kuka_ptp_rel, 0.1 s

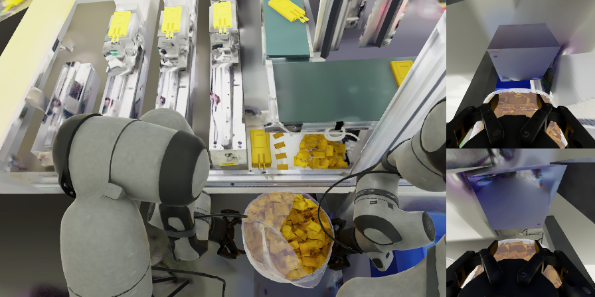R joints -28 29 14 -158 95 153 -15, 247 -208 542, 8 55 -83, -99 13 -1, 88. L joints -16 30 2 -152 -102 133 3, 275 27 560, -6 -72 -70, 99 -10 2, 88. Camera 10 18 1558, 53 7 -85, -1 -100 -9

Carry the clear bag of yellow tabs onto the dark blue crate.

R: PTP_REL {A1 -0.48, A2 3.99, A3 -2.07, A4 2.79, A5 -0.15, A6 -0.50, A7 -1.98}
L: PTP_REL {A1 -0.66, A2 3.95, A3 -0.97, A4 3.76, A5 -0.43, A6 0.80, A7 0.31}
